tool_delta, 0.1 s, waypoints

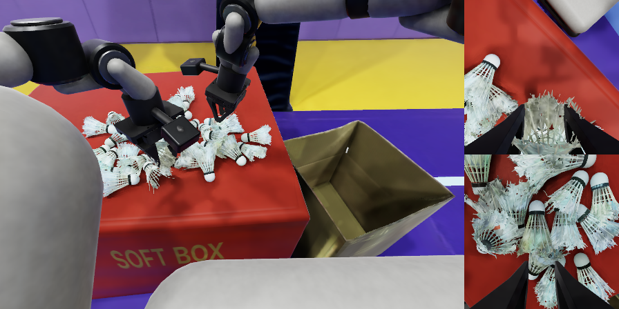R -26 334 452, -23 97 11, 41 -1 91, 24. L -130 324 306, 10 99 -9, -67 0 -74, 35. Base. Camera 890, 0 72 69, 100 0 0

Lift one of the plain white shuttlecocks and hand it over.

R500503502499500501508 L500500500500501499499 B500500500
